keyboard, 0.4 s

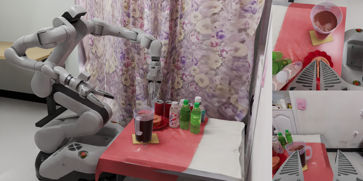R -160 633 1557, 87 37 -32, -35 0 -94, 119. L 112 712 1807, -5 98 -22, -98 -1 19, 8. Camera 930, 0 34 94, 100 0 0

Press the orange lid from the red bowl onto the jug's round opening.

L> a2 f81 w32 z24
